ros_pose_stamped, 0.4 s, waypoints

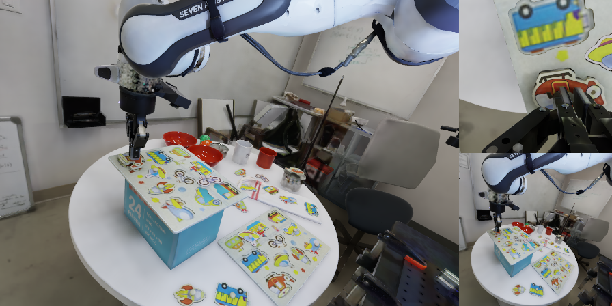R 727 267 196, 0 0 -100, -98 22 0, 11. Camera 254 499 485, 56 -72 -42, -69 -68 24
pose: {position: {x: 0.7270, y: 0.2666, z: 0.1963}, orientation: {x: -0.626, y: 0.780, z: -0.002, w: 0.000}}
gripper: {position: 0.0111}

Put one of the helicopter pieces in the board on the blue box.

pose: {position: {x: 0.7270, y: 0.2666, z: 0.1883}, orientation: {x: -0.624, y: 0.782, z: 0.000, w: -0.003}}
gripper: {position: 0.0005}
